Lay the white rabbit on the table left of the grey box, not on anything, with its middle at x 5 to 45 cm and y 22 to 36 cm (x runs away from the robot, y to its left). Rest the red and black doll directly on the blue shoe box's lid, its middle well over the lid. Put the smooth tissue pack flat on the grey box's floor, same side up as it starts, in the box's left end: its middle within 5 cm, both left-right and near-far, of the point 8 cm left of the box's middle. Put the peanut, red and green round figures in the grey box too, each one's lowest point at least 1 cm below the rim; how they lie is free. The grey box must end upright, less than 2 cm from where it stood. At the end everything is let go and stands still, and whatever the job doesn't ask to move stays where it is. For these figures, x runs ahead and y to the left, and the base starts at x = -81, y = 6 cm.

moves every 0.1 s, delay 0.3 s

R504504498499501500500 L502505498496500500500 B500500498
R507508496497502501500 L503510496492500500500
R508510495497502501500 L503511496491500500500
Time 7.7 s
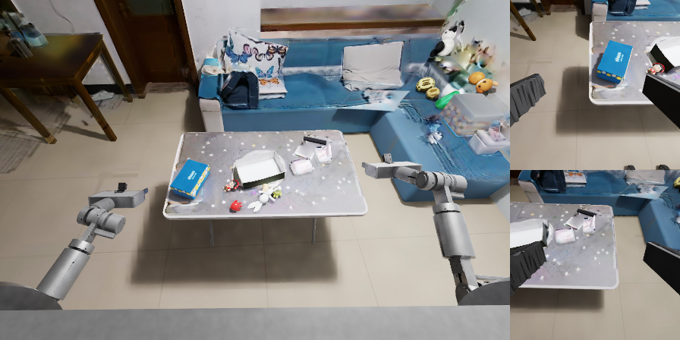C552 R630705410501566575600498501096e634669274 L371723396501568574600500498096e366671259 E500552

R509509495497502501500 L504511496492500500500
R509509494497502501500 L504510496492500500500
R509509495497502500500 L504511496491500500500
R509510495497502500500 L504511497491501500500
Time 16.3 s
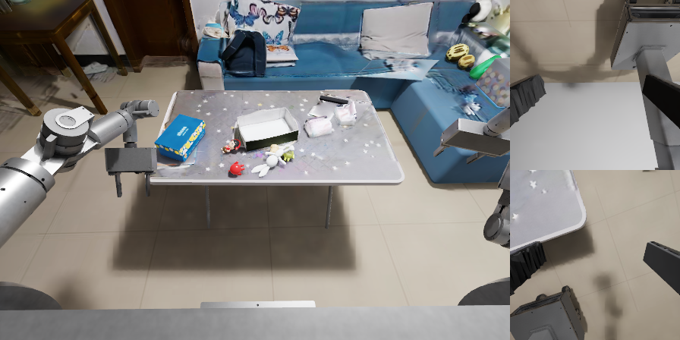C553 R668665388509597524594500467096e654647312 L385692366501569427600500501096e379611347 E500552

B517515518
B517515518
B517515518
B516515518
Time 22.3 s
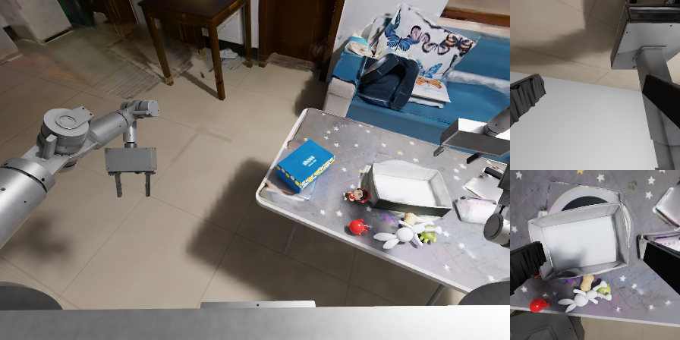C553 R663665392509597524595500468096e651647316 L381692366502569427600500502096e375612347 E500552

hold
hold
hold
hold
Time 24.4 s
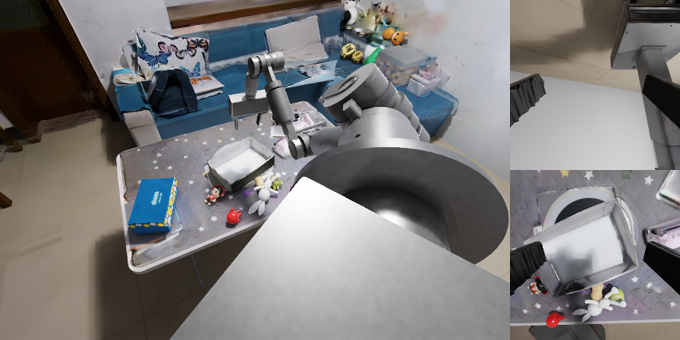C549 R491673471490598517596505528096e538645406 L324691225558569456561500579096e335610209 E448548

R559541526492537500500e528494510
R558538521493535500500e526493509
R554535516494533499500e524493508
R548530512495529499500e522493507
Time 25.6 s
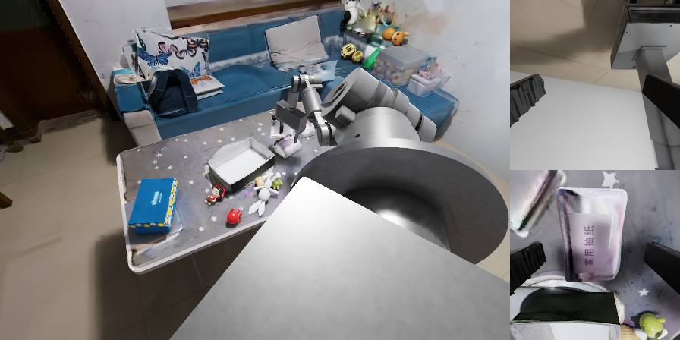C549 R541709491500600500564500423096e562639414 L324691225558569456561500579096e335610209 E448548

R500504500
R500508500
R500509500
R500510499
R500510499500501500500
R500509499
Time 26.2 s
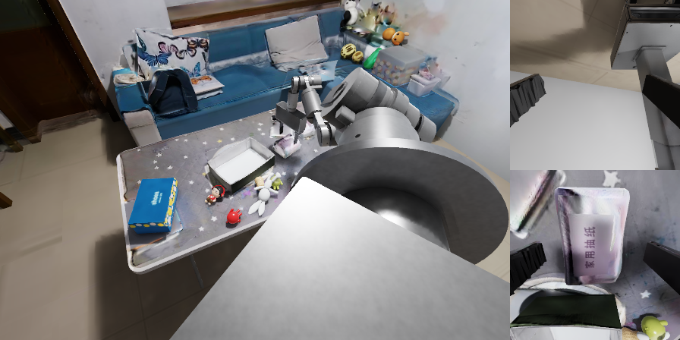C549 R541711492500600500564500423096e562639414 L324691225558569456561500579096e335610209 E448548

R500509500
R500508500
R500507499
R500506499
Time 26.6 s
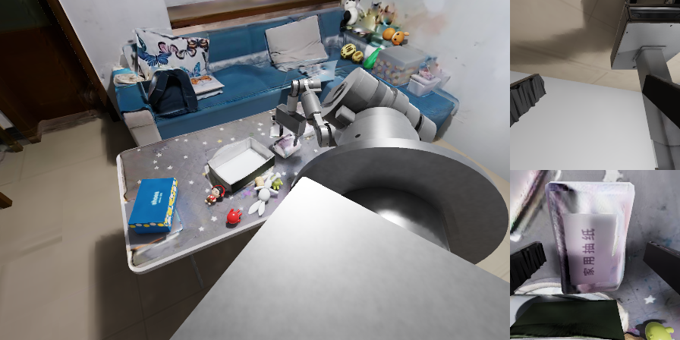C549 R541714492500600500563500422096e561640414 L324691225558569456561500579096e335610209 E448548

R500506500
R499506500
R499505500
R500504499
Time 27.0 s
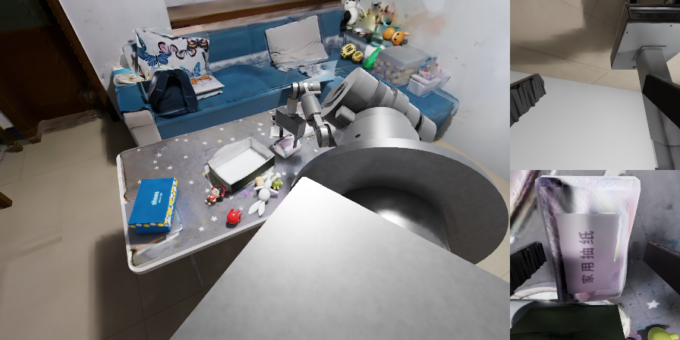C549 R541717492500600500563500422096e561640414 L324691225558569456561500579096e335610209 E448548

R500504499
R500504500
R500503500
R500503500
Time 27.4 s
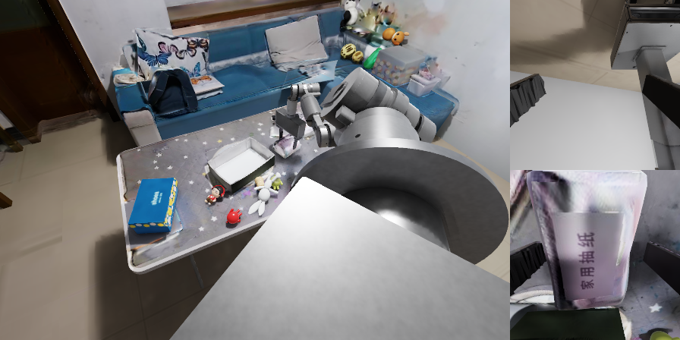C549 R541719492500600500563500422096e561640414 L324691225558569456561500579096e335610209 E448548

R500503500
R500503500
R500503500
R500502500
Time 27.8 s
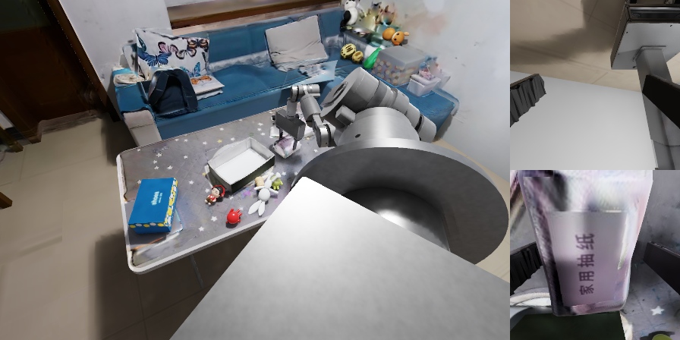C549 R541720491500600500563500422096e561640414 L324691225558569456561500579096e335610209 E448548

R500502500
R500503500
R500503499
R500502499
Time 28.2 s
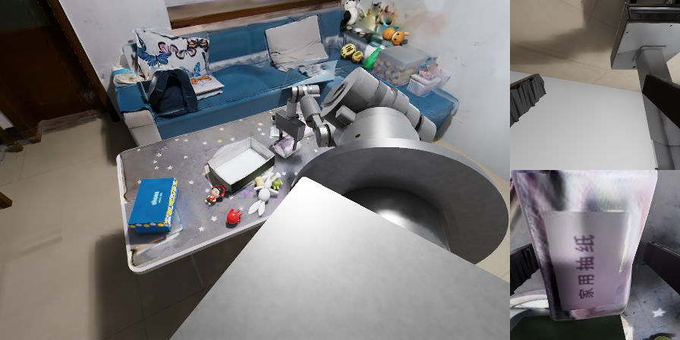C549 R541721492500600500563500422096e561640414 L324691225558569456561500579096e335610209 E448548

R500503500
R500503500
hold
hold
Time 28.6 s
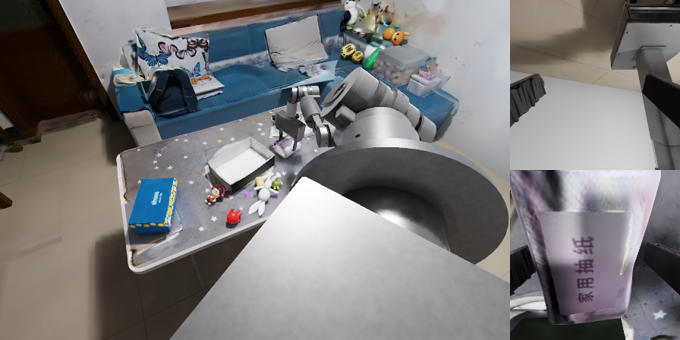C549 R541722491500600500563500422096e561640414 L324691225558569456561500579096e335610209 E448548

hold
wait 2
R500501500500501500460
R500501500500501500460
R500500500500500500460
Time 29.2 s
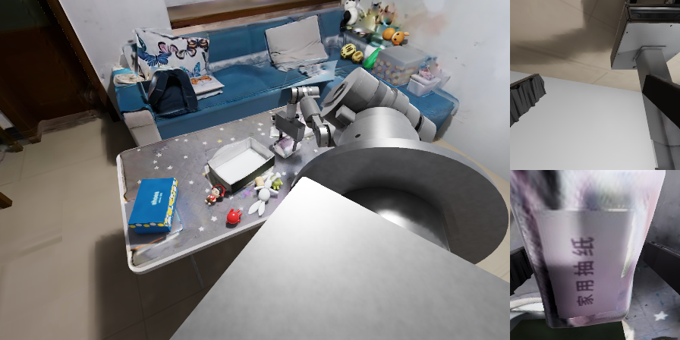C549 R541723491500600500563500422096e561640414 L324691225558569456561500579096e335610209 E448548

R500500500500500500460
R500500500500500500460
R500493500
R500486500
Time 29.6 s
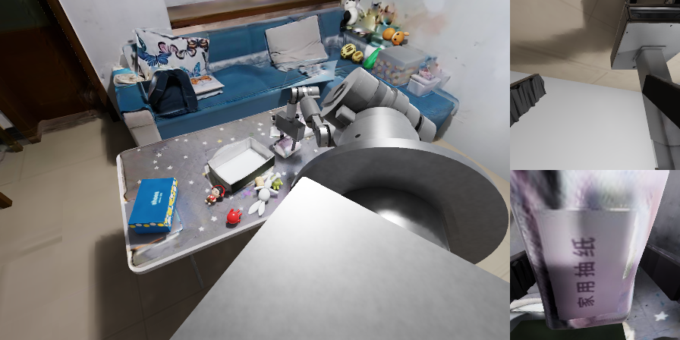C549 R541723491500600500563500422081e561640414 L324691225558569456561500579096e335610209 E448548

R500474500
R500464500
R501457501
R501453502
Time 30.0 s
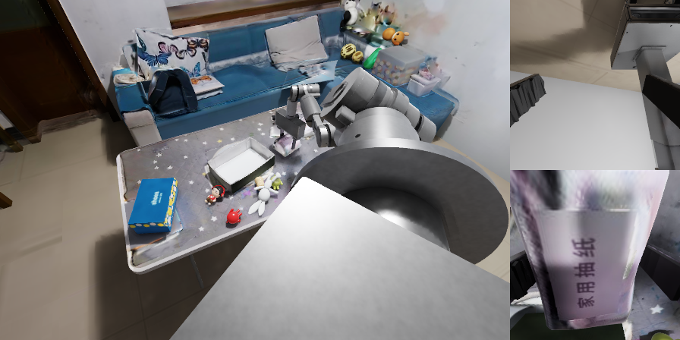C549 R541718491500600500563500422081e561640414 L324691225558569456561500579096e335610209 E448548

R500453502
R500455502
R500465502
R500473502
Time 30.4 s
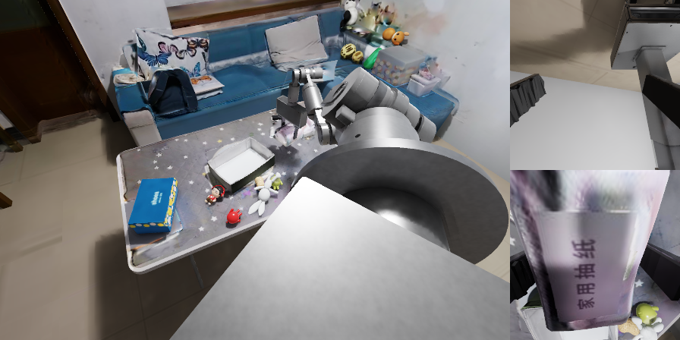C549 R541700491500600499563499422081e562638415 L324691225558569456561500579096e335610209 E448548

R500486501
R500496501
hold
hold
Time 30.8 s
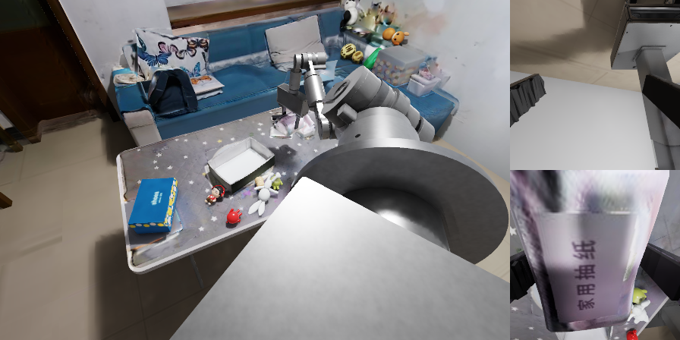C549 R541686491500600500563500422081e562635418 L324691225558569456561500579096e335610209 E448548

R496501499500498500490e499501499
R485504495500492500490e496504497
R471508490500483500490e491507495
R457512484501475500490e486510493
R446515478501469499490e483512491
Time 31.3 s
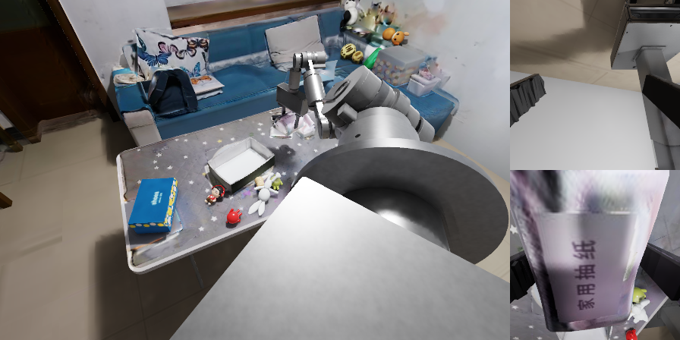C549 R539686491500600500565500424081e561635418 L324691225558569456561500579096e335610209 E448548

R438517471500463499490e480511491
R433517465500460499490e478511490
R430517459500458500490e478511489
R431516453500458500490e478510489
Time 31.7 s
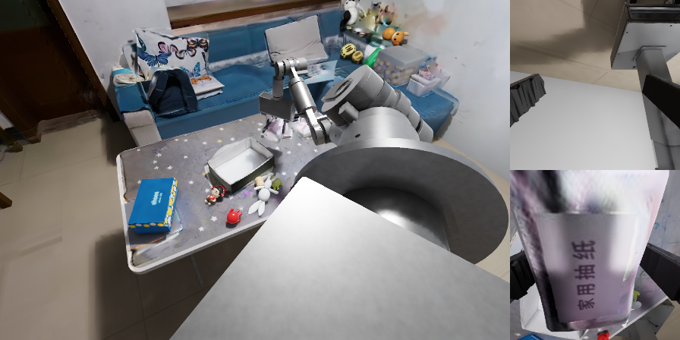C549 R519691483501600501590500457081e555639415 L324691225558569456561500579096e335610209 E448548

R437515450500459500490e478509489
R444514450499461500490e479508490
R452512453499465500490e481505492
R462509460500471500490e485504494
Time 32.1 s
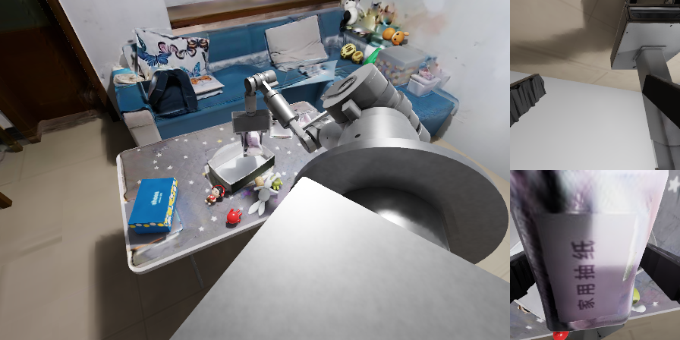C549 R490698465500600501598500519081e546643411 L324691225558569456561500579096e335610209 E448548

R473507469500479499490e489503495
R485504481500488499490e492501497
R494501493500495500490e498501499
hold
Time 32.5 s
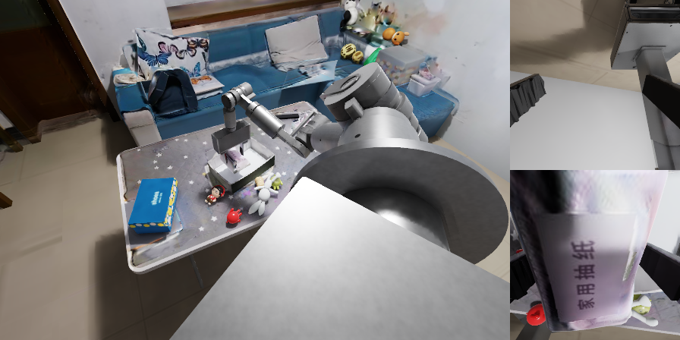C549 R471703446500600500578500562081e540646408 L324691225558569456561499579096e335610209 E448548

hold
hold
hold
R500506500
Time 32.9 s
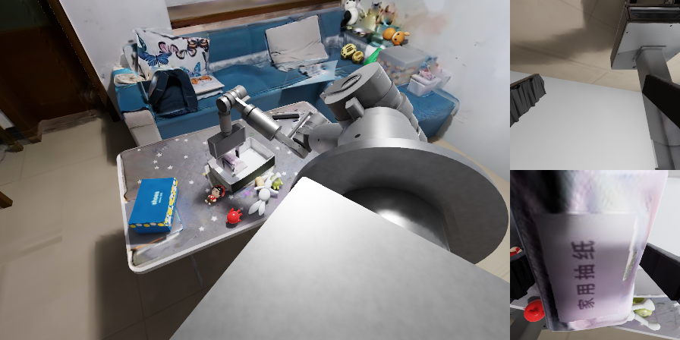C549 R469703443500600500574500568081e538646407 L324691225558569456561499579096e335610209 E448548

R500511500
R500513500
R500514500
R500514500
R500513499
R499513499
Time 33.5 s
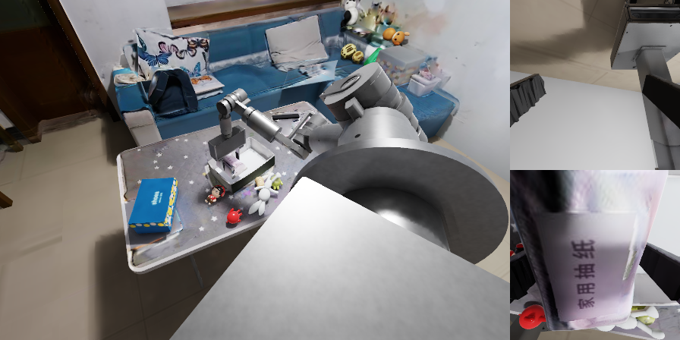C549 R469708443500600501574500568081e538647406 L324691225558569456561499579096e335610209 E448548

R500513500
R500513500
R500513499
R500513499
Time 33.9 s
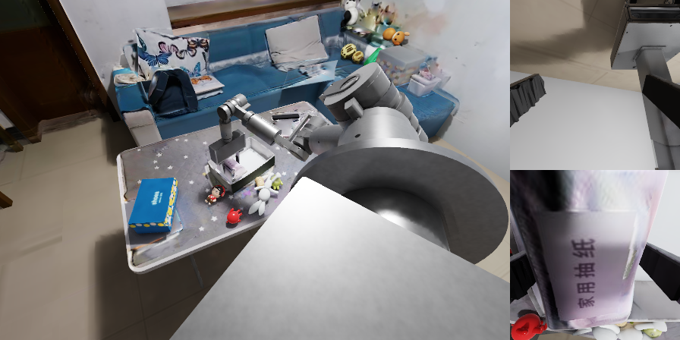C549 R468713443500600501574500568081e538648405 L324691225558569456561499579096e335610209 E448548

R500514499
R500511499
R501507499
R500503500500500500514
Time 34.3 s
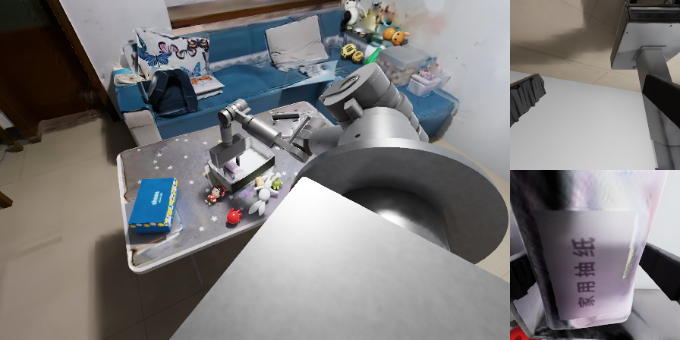C549 R468719443500600501574500568081e538649404 L324691225558569456561499579096e335610209 E448548

R500501500500500500514
R500501500500500500509
hold
hold
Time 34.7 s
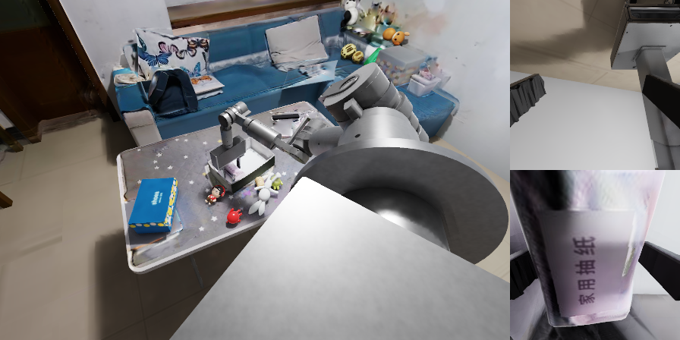C549 R468721443500600500574500568090e538649403 L324691225558569456561499579096e335610209 E448548

hold
R500492500
R500485500
R500473501
R500463501
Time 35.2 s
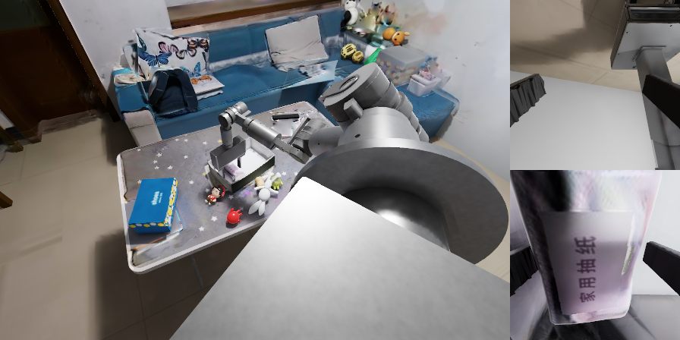C549 R468721443500600500573500568095e538649404 L324691225558569456561499579096e335610209 E448548

R499458501500500501487
R499457501500500501487
R500464502500501500495
R499472502
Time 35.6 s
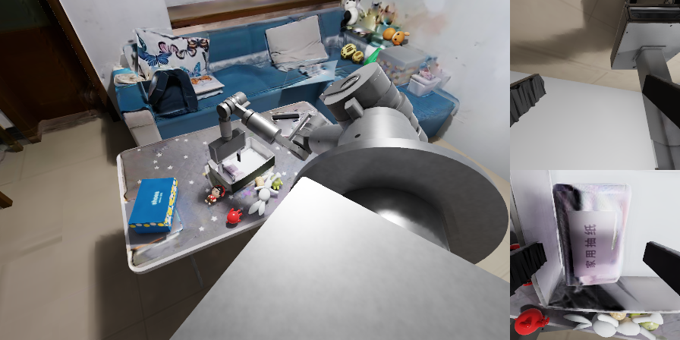C549 R468708443500600500573500568091e538647406 L324691225558569456561499579096e335610209 E448548

R499485501
R500496501
hold
hold
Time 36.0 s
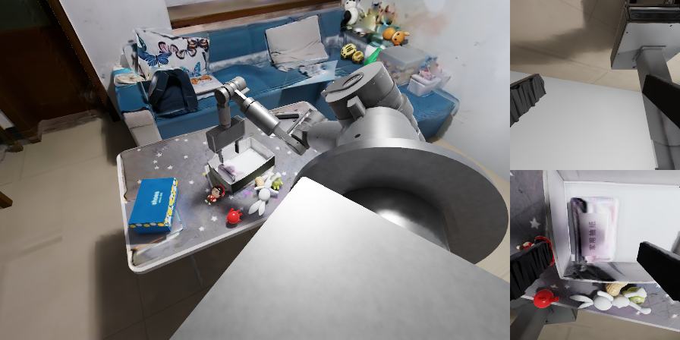C549 R468694443500600500573500568083e536644409 L324691225558569456561499579096e335610209 E448548

hold
R499502495501496500500e502502498
R497507481502485500500e505507494
R496514461502471499500e509512489
R496520442502460498500e513516485
R500523427502452498500e516518482
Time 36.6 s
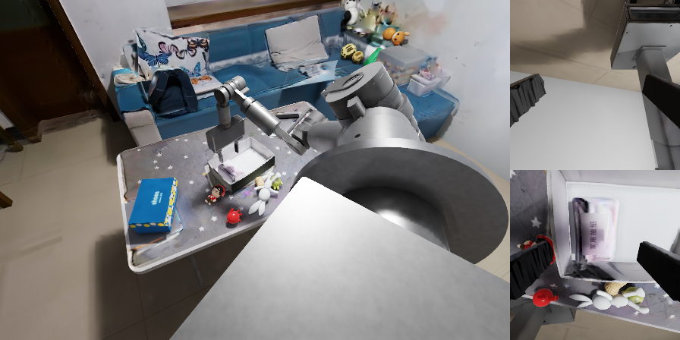C549 R468694441500600501569499572083e537645409 L324691225558569456561500579096e335610209 E448548

R506524416501449499500e519519480
R513523413499451499500e520517481
R518519418497455498500e517514483
R518514434497465499500e513511486
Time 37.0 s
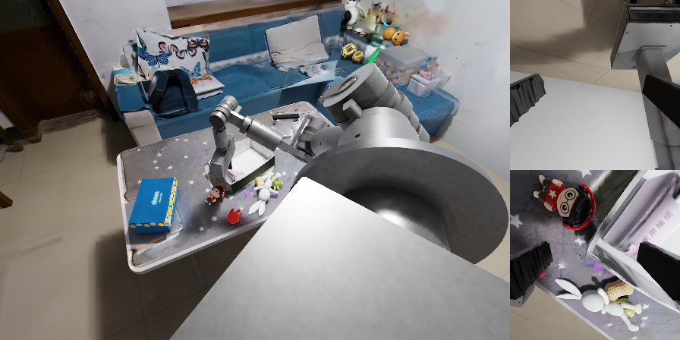C549 R467702415500600504513496599083e542651403 L324691225558569456561500579096e335610209 E448548

R512508459498479500500e509506492
R506503484499492499500e503502497
R501501497
hold
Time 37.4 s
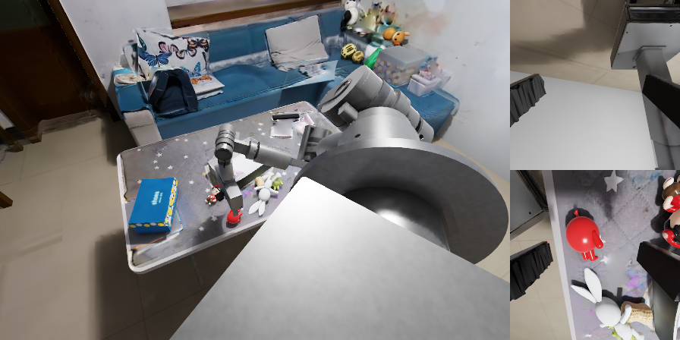C549 R473709384499600501456499590083e549656396 L324691225558569456561500579096e335610209 E448548

hold
hold
R500504500500499501500
R500508500500498501500
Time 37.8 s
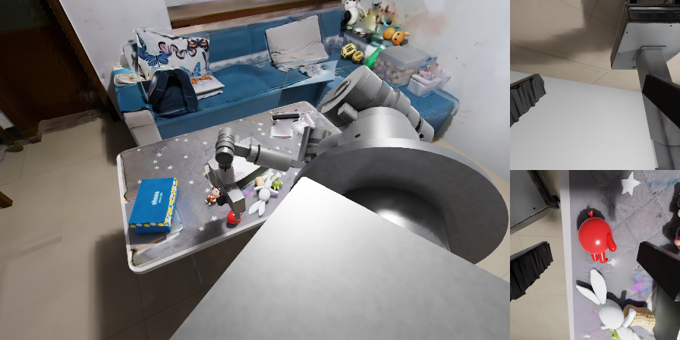C549 R474709382500600500452500588083e549656396 L324691225558569456561500579096e335610209 E448548

R502508501500497500500
R501508501500496499500
R501510501500495500500
R500508501500496500500
R502507501500496500500
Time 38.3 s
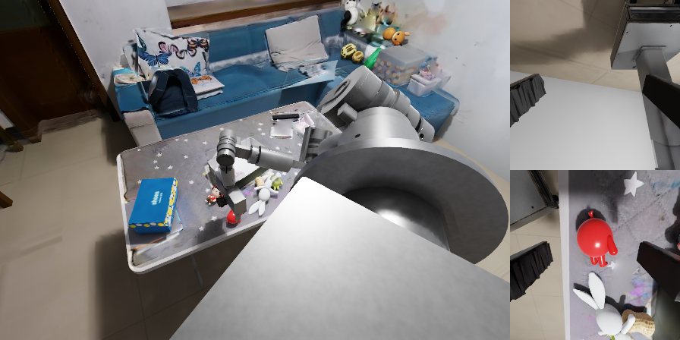C549 R474712382500600500449500586083e551657396 L324691225558569456561500579096e335610209 E448548

R501508500500495500500
R501508500500496500500
R500507500
R501508501
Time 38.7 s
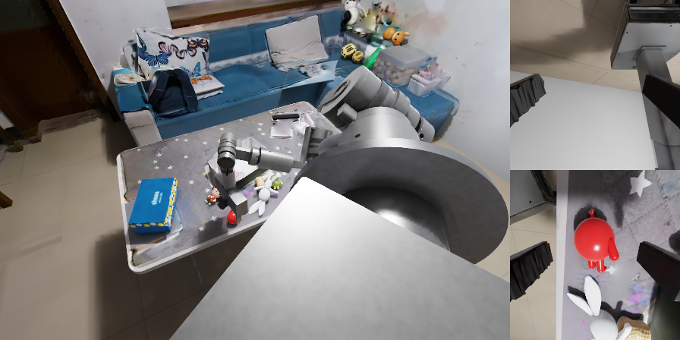C549 R474716382499600500443500582083e552657396 L324691225558569456561500579096e335610209 E448548

R501507501
R501506500500499500500
R500505500
R500505500
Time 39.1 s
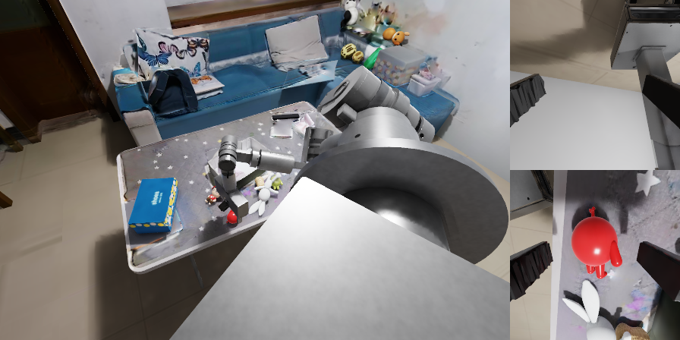C549 R474719382499600500441499581083e553657396 L324691225558569456561500579096e335610209 E448548

R500505500
R501505500
R501504500
R500504499
